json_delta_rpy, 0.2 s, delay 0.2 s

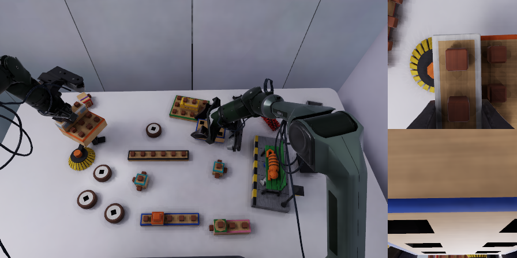R 451 -53 42, 14 69 -71, -98 19 -1, 63. L 436 331 127, 20 -13 -97, -50 -87 2, 31. Camera 2 -33 704, 55 -1 -83, -2 -100 0

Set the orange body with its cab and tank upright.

{"right": {"grip": 0.23}, "left": {"position": {"x": -13.9, "y": 11.7, "z": -1.5}, "rotation": {"roll": 0.1, "pitch": -0.2, "yaw": -0.4}, "grip": 0.00}}
